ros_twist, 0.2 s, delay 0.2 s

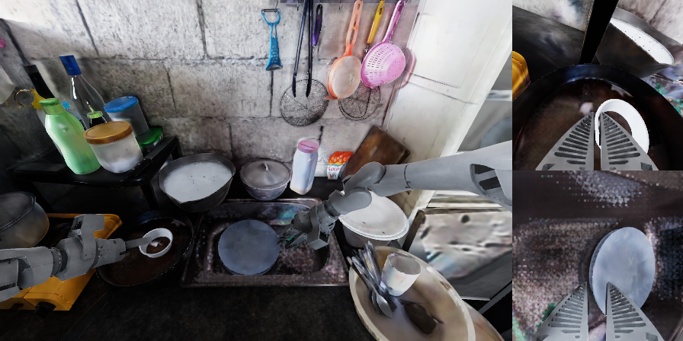R 522 -82 -47, 10 53 -84, 15 83 54, 30. L 468 381 48, 69 -30 -66, -7 -94 34, 8. Base. Camera 50 26 625, 81 -1 -58, -1 -100 0

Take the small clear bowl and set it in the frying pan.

right_twist: {linear: {x: 0.010, y: 0.000, z: -0.023}, angular: {x: -0.01, y: -0.01, z: -0.03}}
right_gripper: {position: 0.032}
left_twist: {linear: {x: -0.004, y: 0.005, z: -0.007}, angular: {x: 0.03, y: 0.01, z: 0.00}}
left_gripper: {position: 0.034}
cmd_vel: {linear: {x: 0.000, y: 0.000}, angular: {z: 0.00}}
